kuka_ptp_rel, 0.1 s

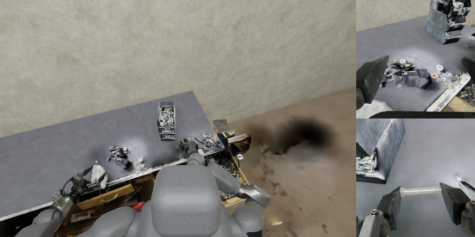R joints -29 62 -25 108 71 -35 58, 576 -11 57, 79 19 -58, 24 -97 2, 52. L joints 11 40 72 -116 -87 -40 38, 295 453 212, 89 -38 -25, -39 -92 4, 88. Camera -95 11 1166, 62 2 -79, 2 -100 -1

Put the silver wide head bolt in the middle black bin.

R: PTP_REL {A1 0.90, A2 7.01, A3 -0.06, A4 -2.72, A5 0.85, A6 -0.44, A7 7.57}
R: GRIP(9.7)
L: GRIP(88.2)
